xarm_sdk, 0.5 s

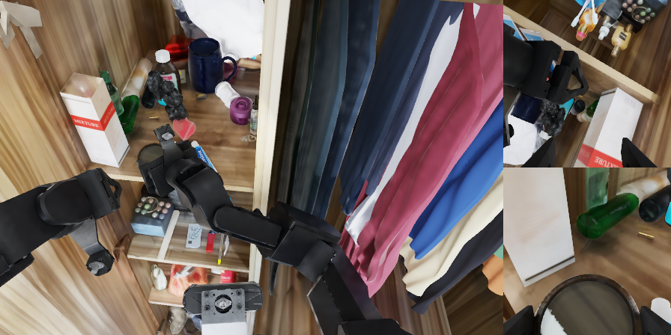R 456 144 431, 74 61 -27, 63 -77 -1, 70. L 297 194 515, 73 -17 -67, -16 90 -40, 43. Camera -70 -10 983, 66 -6 -75, -6 -100 3
right.set_servo_cartesian([456.3, 143.7, 430.9, -178.2, -74.6, 37.6])
right.set_gripper_position(594)
left.set_servo_cartesian([296.7, 193.7, 514.8, -149.0, 38.8, -149.2])
left.set_gripper_position(369)

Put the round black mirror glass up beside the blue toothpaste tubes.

right.set_servo_cartesian([456.7, 147.5, 427.1, -177.6, -73.9, 37.4])
right.set_gripper_position(251)
left.set_servo_cartesian([296.8, 193.7, 514.9, -148.9, 38.9, -149.2])
left.set_gripper_position(380)
